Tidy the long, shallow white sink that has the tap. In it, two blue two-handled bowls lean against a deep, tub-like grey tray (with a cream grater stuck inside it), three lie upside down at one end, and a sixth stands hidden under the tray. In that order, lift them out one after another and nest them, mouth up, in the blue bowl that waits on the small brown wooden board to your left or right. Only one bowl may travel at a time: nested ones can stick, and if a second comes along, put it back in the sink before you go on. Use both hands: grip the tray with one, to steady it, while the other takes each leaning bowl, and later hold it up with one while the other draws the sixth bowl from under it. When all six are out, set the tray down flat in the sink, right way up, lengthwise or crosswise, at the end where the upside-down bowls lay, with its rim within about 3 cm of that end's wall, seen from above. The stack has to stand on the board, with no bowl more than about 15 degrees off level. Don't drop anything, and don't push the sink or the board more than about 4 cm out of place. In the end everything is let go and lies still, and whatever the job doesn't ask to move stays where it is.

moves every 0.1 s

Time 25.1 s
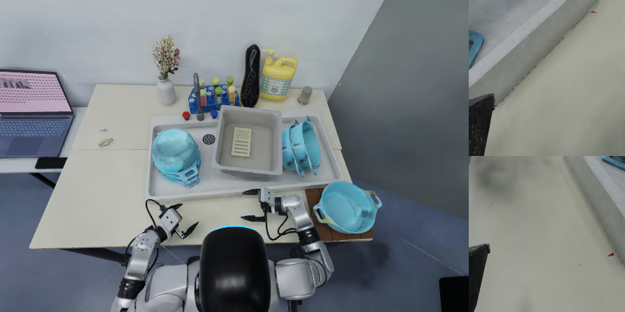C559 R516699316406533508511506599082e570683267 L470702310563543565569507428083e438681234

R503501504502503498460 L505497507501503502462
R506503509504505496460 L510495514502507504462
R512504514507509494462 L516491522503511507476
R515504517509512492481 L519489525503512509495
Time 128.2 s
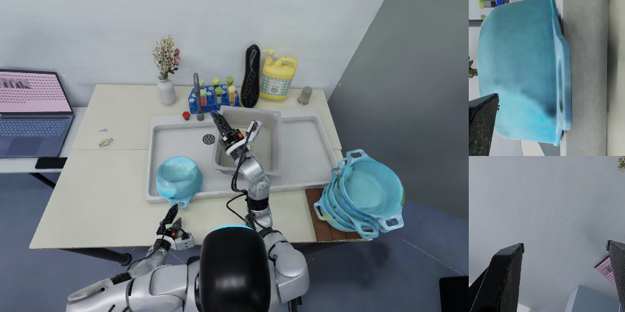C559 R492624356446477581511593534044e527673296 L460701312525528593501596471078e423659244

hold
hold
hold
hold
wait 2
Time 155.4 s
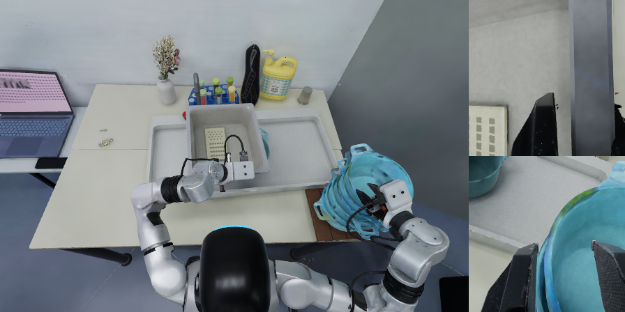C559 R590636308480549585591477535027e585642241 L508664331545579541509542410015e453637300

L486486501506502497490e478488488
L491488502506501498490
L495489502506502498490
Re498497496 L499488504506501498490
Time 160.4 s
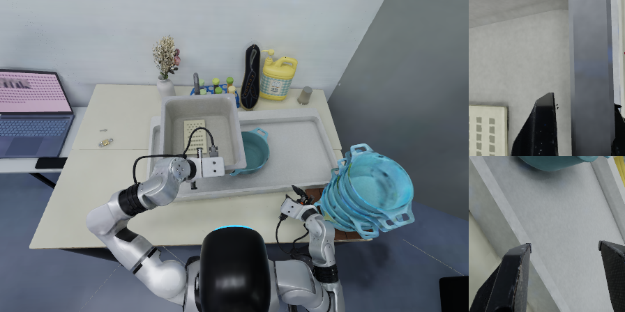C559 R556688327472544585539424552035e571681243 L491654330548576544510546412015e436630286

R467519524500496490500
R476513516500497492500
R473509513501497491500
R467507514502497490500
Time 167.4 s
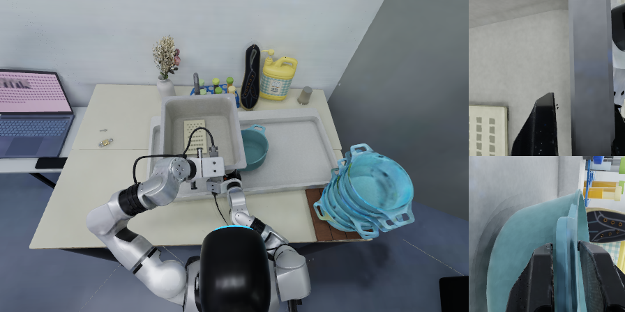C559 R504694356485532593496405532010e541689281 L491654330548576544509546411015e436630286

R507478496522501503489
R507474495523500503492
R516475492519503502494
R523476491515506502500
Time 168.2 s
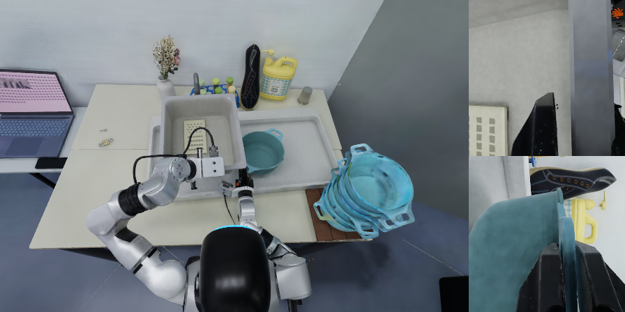C559 R516687352495508600501400508005e546692273 L491654330548576544509546411015e436630286

R511483497508503500496
R510483496507503500496
R509484497507503500496
R508484497507503499496
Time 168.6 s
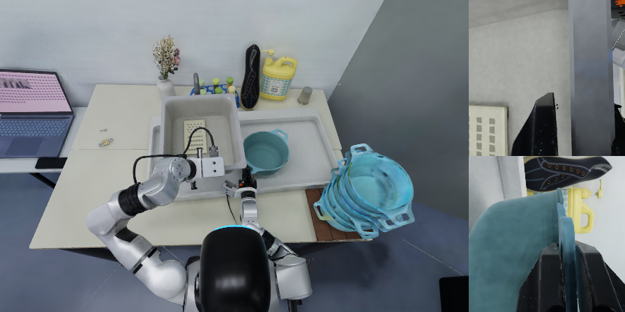C559 R520686351498507600502400507005e547692272 L491654330548576544509546411015e436630286

R508486498506502499496
R508485498506502499496
R508485497506502500496
R505486498506502500496
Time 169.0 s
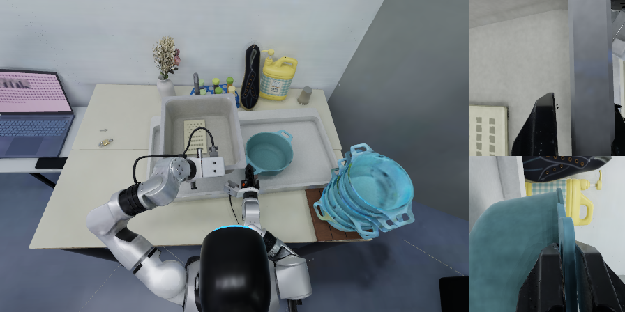C559 R522685350501506600502400506005e548692271 L491654330548576544509546411015e436630286

R502487499506501500496
R500487499506500499496
R500487499506500499496
R499488499506500499496
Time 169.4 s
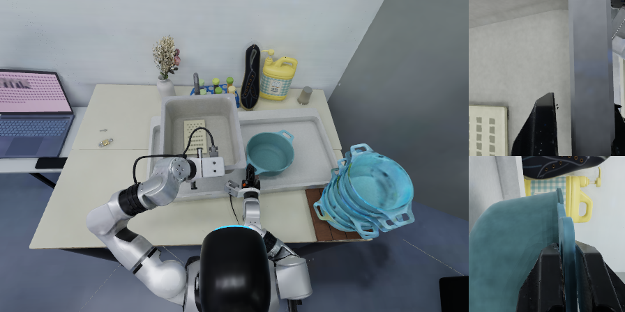C559 R523685350502506600502400506005e548692271 L491654330548576544509546411015e436630286

R499488499506500499496
R499490500505500499496
R499493500503499500496
R499496500
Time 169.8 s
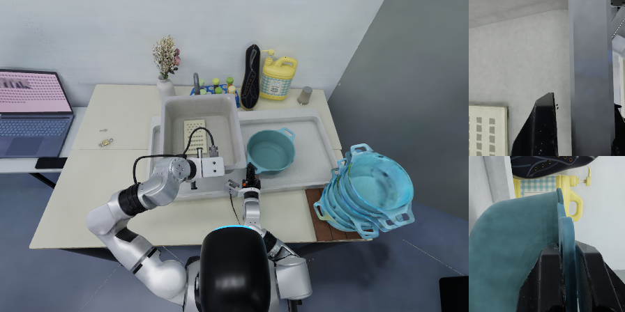C559 R523682350502502600502400502005e549692271 L491654330548576544509546411015e436630286

R498497500
hold
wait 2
R513490499502496499496
R527479498505492499496
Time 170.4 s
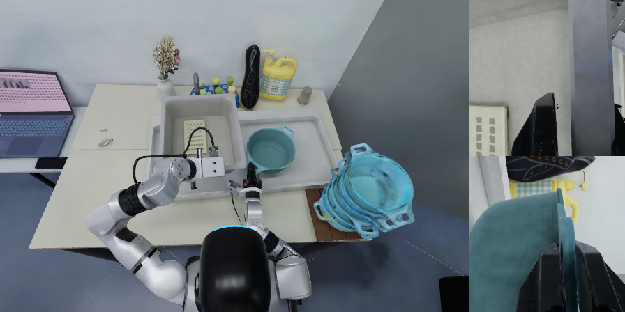C559 R526680350499500600499400500005e553691270 L491654330548576544509546411015e436630286

R538463493509487499496
R540455489509485501496
R537447484510484501496
R535443481510485501496
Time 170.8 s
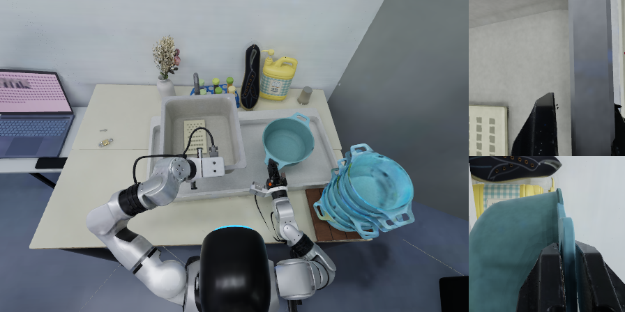C559 R540667346482491598497401490005e572681263 L491654330548576544509546411015e436630286

R531443478510487500496
R528443477509489500496
R526444476509491500496
R526444475509493499496
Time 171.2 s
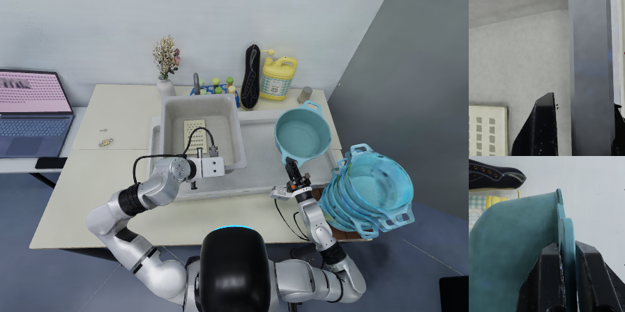C559 R548653340470485594497401484005e582670254 L491654330548576544509546411015e436630286

R528443474508495498496
R530443473507497498496
R530445472505499498496
R529446471505500498496
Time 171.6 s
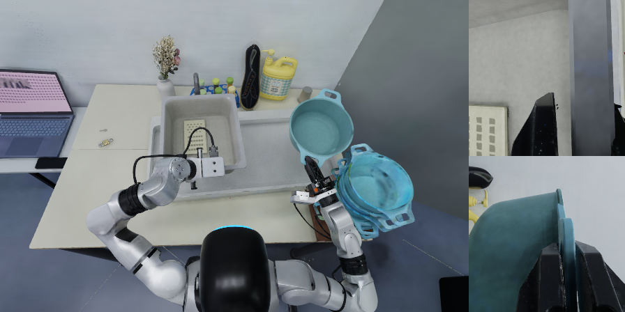C559 R557634329463480591494403476005e583664246 L491654330548576544509546411015e436630286

R530450470504501499496
R532453470
R535457466500502501496
R539459463498503502496
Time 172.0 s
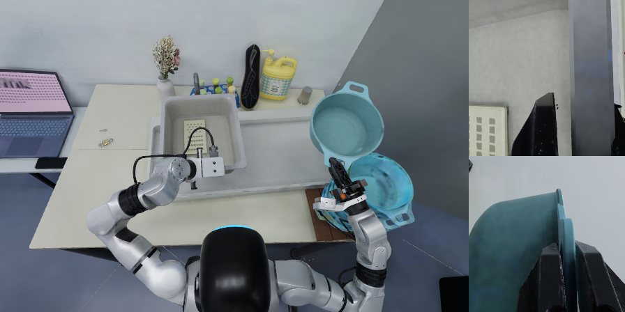C559 R567620320464480591491404475005e584661244 L491654330548576544509546411015e436630286

R538469463495503503496
R536478465494503505496
R535485467493503505496
R525488476496502504496
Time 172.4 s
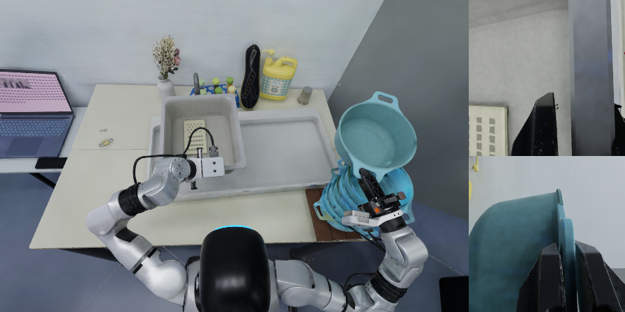C559 R579615309469487594493402484005e584658241 L491654330548576544509546411015e436630286

R524494476495503505496
R525500476493503506496
R527502475492503506496
R524501478493502506496
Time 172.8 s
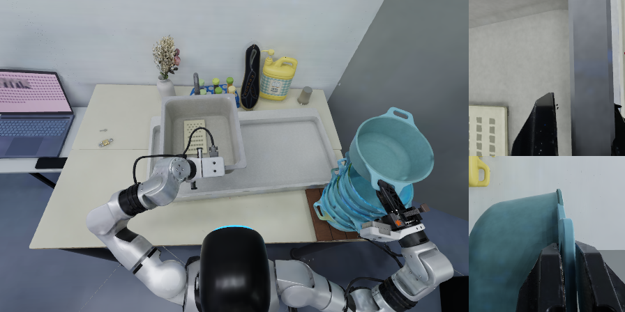C559 R588616302474494596498400493005e584657240 L491654330548576544509546411015e436630286

R515498484496501504496
R509501489498500503496
R506503491499500502496
R506506492498500502496
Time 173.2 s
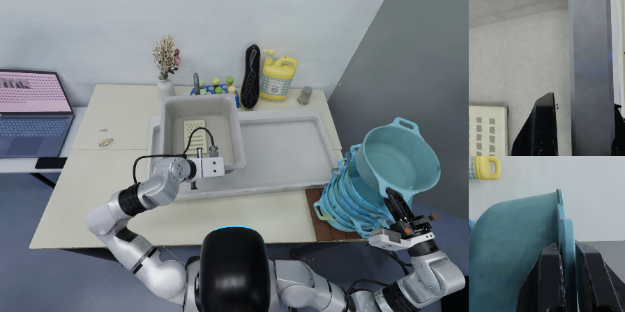C559 R592618299476497597500400497005e583657239 L491654330548576544509546411015e436630286

R506505493
R505503494
R505503494499499502496e498495492
R504504494e498494491
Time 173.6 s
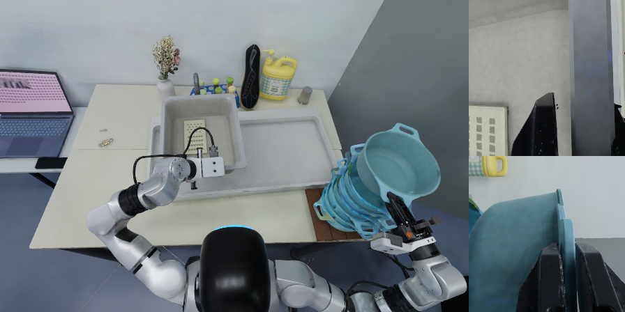C559 R593621297476500597501400500005e583657238 L491654330548576544509546411015e436630286

R504503494499500502496
R502498495
R502497497
R501496497
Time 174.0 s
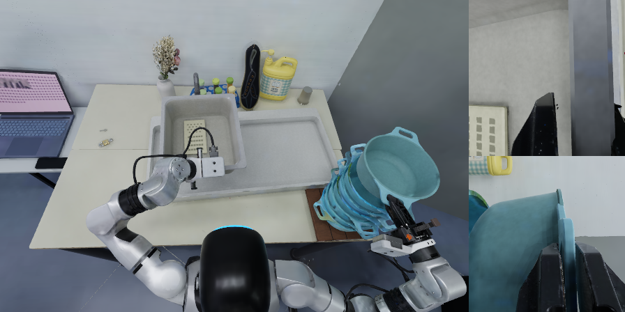C559 R594622297477500597501400501005e582657236 L491654330548576544509546411015e436630286

R501496497
R501496497
R501496498
R501496498
